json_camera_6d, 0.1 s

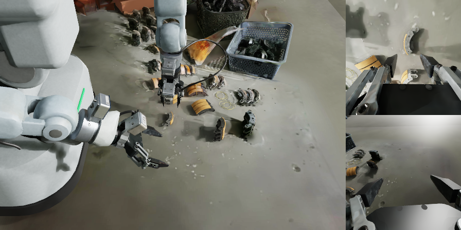R -20 94 867, 81 31 50, 17 69 -71, 101. L -8 -37 1249, 0 72 70, -99 -8 7, 50. Camera 906, 0 -72 -69
{"right": {"position": [-0.020, 0.094, 0.867], "rotation": [0.562, -0.655, -0.504, 0.168, 0.688, -0.706], "gripper": 0.101}, "left": {"position": [-0.008, -0.037, 1.249], "rotation": [-0.107, 0.691, -0.715, -0.994, -0.077, 0.074], "gripper": 0.050}}

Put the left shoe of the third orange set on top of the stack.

{"right": {"position": [-0.020, 0.094, 0.867], "rotation": [0.562, -0.655, -0.504, 0.168, 0.688, -0.706], "gripper": 0.101}, "left": {"position": [-0.008, -0.030, 1.244], "rotation": [-0.081, 0.692, -0.717, -0.997, -0.054, 0.061], "gripper": 0.050}}
